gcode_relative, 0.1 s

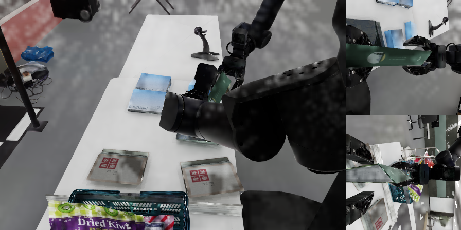R 297 -190 223, 41 87 -26, 91 -42 0, 56. L 341 -78 212, -34 -73 -60, -91 42 1, 30. Camera 443 616 764, 2 -78 -63, -100 -3 0

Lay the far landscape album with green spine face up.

T1 G91 G1 X0.2 Y1.0 Z0.0 A0.0 B0.0 C-0.2 S17.3
T2 G91 G1 X0.7 Y0.0 Z0.4 A0.0 B0.0 C0.0 S18.8
